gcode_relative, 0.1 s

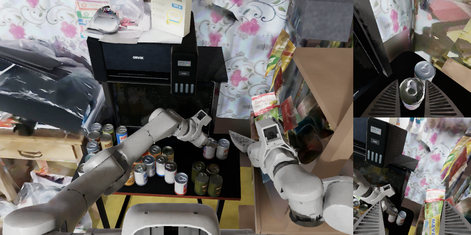R 434 -237 436, 93 5 -36, 16 -94 29, 119. L 694 -173 92, 41 -55 -73, -80 -60 0, 54. Camera -180 -1 1040, 73 -1 -68, 0 -100 2

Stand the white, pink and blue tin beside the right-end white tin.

T2 G91 G1 X-0.2 Y-1.6 Z-2.9 A0.0 B0.0 C0.0 S47.1
